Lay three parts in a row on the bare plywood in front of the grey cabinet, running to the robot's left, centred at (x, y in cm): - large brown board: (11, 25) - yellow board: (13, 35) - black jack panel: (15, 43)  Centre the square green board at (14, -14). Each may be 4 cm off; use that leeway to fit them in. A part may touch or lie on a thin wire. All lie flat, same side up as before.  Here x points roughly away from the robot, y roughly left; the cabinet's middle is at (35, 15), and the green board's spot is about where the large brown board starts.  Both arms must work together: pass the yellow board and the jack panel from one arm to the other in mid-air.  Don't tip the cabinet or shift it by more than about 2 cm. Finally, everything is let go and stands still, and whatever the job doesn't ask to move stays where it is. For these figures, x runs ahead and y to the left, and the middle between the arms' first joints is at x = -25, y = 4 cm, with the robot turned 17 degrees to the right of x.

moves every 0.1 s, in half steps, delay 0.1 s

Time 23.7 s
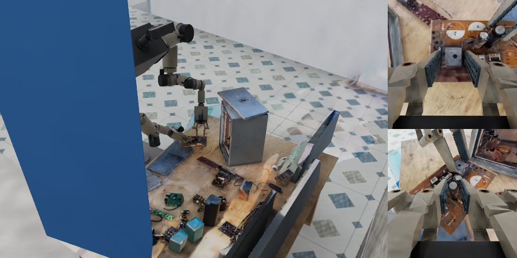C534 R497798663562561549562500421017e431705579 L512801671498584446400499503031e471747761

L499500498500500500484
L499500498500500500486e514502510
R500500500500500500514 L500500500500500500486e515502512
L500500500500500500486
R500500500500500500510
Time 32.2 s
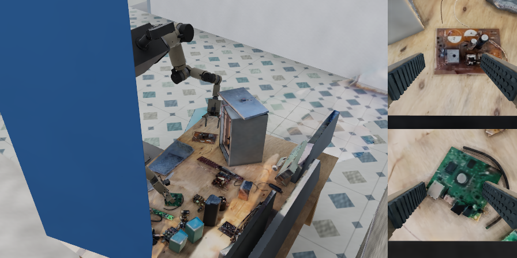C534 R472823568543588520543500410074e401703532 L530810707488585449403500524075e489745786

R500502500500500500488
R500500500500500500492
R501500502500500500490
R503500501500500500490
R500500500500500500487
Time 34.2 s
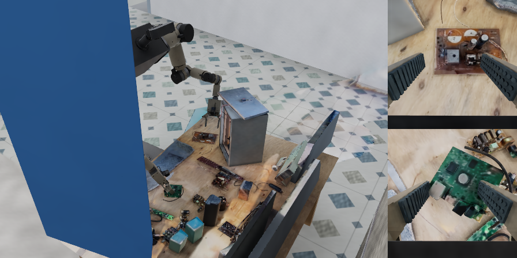C534 R472807568543588520543500410066e404688529 L530810707488585449403500524075e489745786

hold
hold
R508504512501498502490e511502509
R526516543501492502490e534516528
R548524578502486499490e556530551
R561528608503482501490e568538572
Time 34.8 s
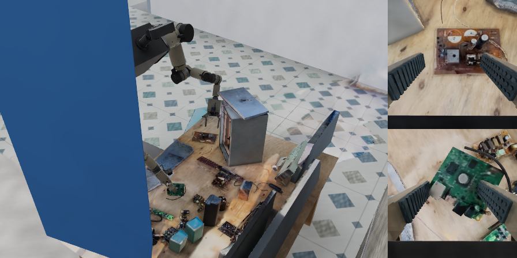C534 R477810575542588523547501412066e409690534 L530810707488585449403500524075e489745786

R566526626503482501490e575538589
R565518632502484499490e568534597
R557508623500488500490e556526593
R545500598500492500490e539520575
R528498559e520512544
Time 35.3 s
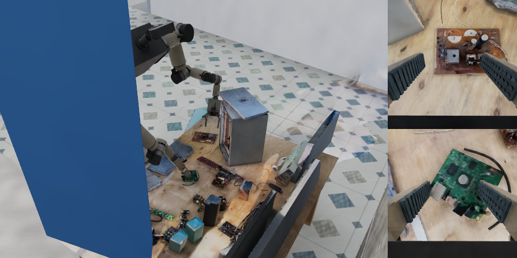C534 R494815609537588529559502419065e426698556 L530810707488585449403500524075e489745786

R511498524e507504517
R501498504
hold
hold
hold
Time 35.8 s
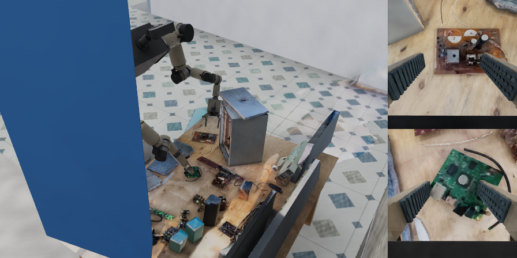C534 R495814612537588530559502419065e428700561 L530810707488585449403500524075e489745786

R500512500
R501524502
R499516503
R501514502502500499490
R501520502
R498516501
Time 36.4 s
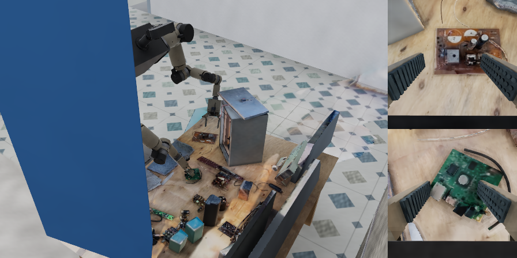C534 R496819612538587530559502419065e426704562 L530810707488585449403500524075e489745786

R500512500
R501512502
R499506503502502499514
hold
R499500498500500500507
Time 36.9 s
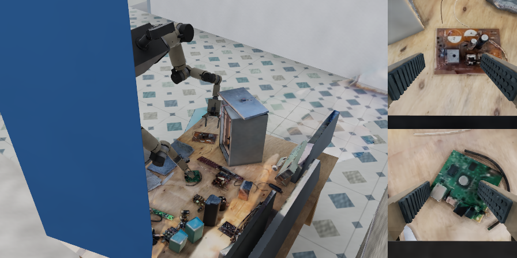C534 R496822612539587530559502419072e425707563 L530810707488585449403500524075e489745786

hold
R497488499
R496478498
R496478493
R496478493
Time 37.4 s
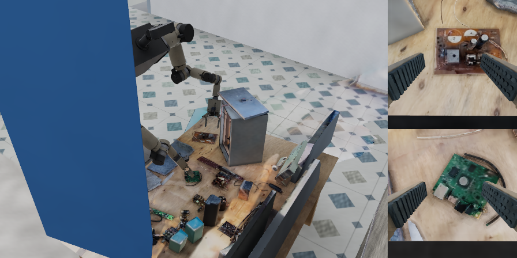C534 R495819612539587530559502419074e426704561 L530810707488585449403500524075e489745786

R497476495
R497476495
R498488497
hold
hold
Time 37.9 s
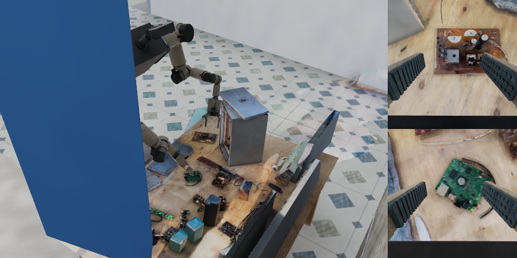C534 R494814611539587530559502419074e427699558 L530810707488585449403500524075e489745786

hold
R502498499e500498500
R513494498503508498500e500498500
R529488497507516496500e500500500
R542482494508522494500e501502502
R553476488510530490500e501502502
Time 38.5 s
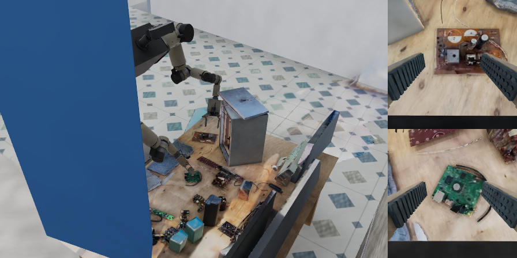C534 R499812610543585530551504414074e427699559 L530810707488585449403500524075e489745786

R559474480512536489500e498504501
R562474467513540491500e499504503
R564474452513546491500e498504501
R558478436512550492500e498506501
R547484423510554493500e498506501
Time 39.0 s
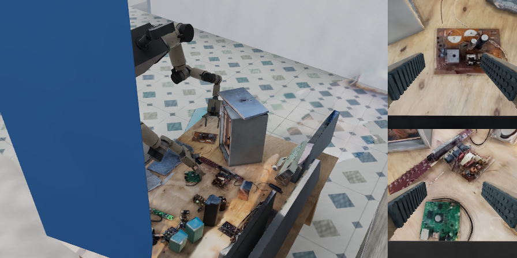C534 R518804598563576515509513401074e427700559 L530810707488585449403500524075e489745786

R536488410511556495500e498504501
R520494402509558499500e499504503
R502502392506560501500e499504503
R483510396504558502500e499504503
R468516396503556505500e499504503
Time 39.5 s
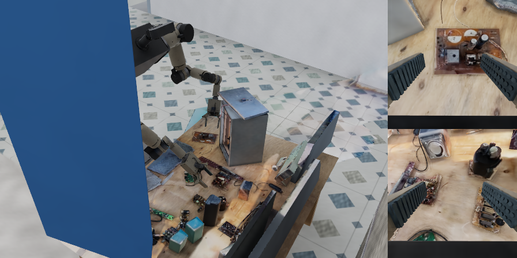C534 R522803572565575486458519411074e427701560 L530810707488585449403500524075e489745786

R451522403503554508500e498504501
R438522412501552509500e499504503
R429524427501548512500e499504503
R425524440500542514500e499504503
R427520453502536513500e500502500
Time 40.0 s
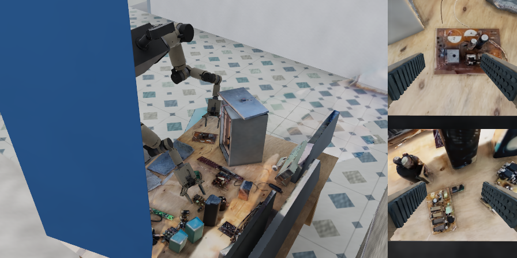C534 R506809547543580458418514444074e426702561 L530810707488585449403500524075e489745786

R434516463501532512500e499500498
R443514473500524510500e500502500
R458510485500516507500e500500500
R476506492501510504500e500500500
R492502498e500500500
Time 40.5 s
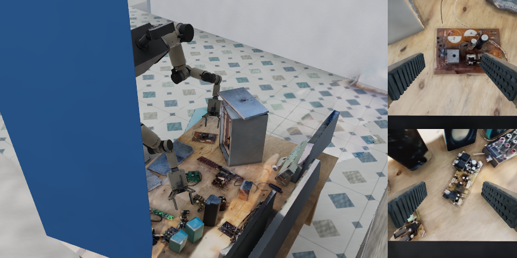C534 R491813539524583450406506465074e426703561 L530810707488585449403500524075e489745786

hold
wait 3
R502512496500500500494
R503522493500500500494
R499514498500500500495
R501516497500500500493
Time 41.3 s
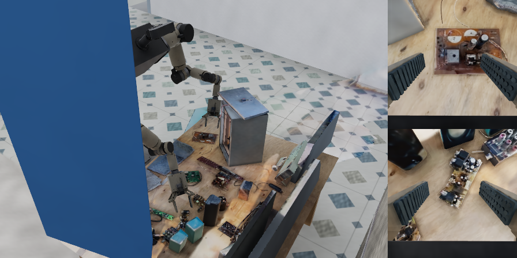C534 R491816538523583450406506466069e426706563 L530810707488585449403500524075e489745786

R503524493500500500494
R501514497500500500495
R501514497
R501522494
R501514497
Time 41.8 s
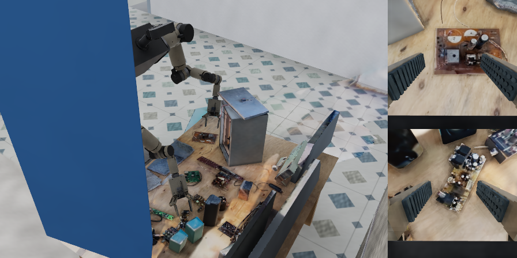C534 R491821536523583450406506466063e426710567 L530810707488585449403500524075e489745786

R502510499
R501514497
R492510503
R487502509499502503500
R489500505
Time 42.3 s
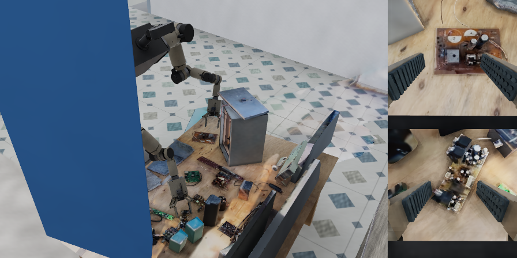C534 R490823536523583450406505466063e425712569 L530810707488585449403500524075e489745786

R490500507
R489500505499502503500
R491500504
R493500507
R493498504498502501495
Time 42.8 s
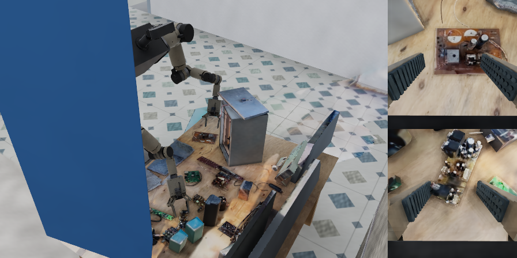C534 R487823538520584449406503467063e425711568 L530810707488585449403500524075e489745786

R492500503499502503495
R493502504
R493500504
R495500503
R497500502498502501500
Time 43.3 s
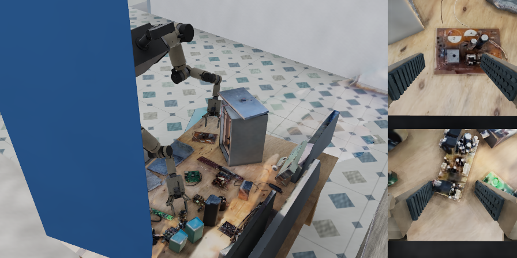C534 R486823539519584449405502468059e425711568 L530810707488585449403500524075e489745786

R497500502
R497500502
R497500502
R497500502
R496500501
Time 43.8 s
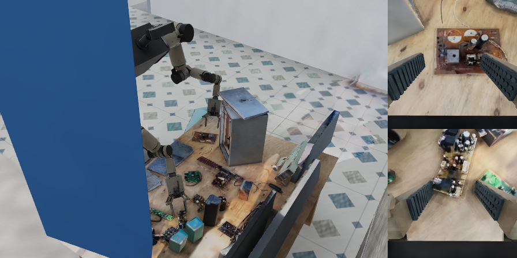C534 R485823540518584448405501469059e425711568 L530810707488585449403500524075e489745786

R496498501499500503500
R497498502
R498500504
R495500503
R496500501
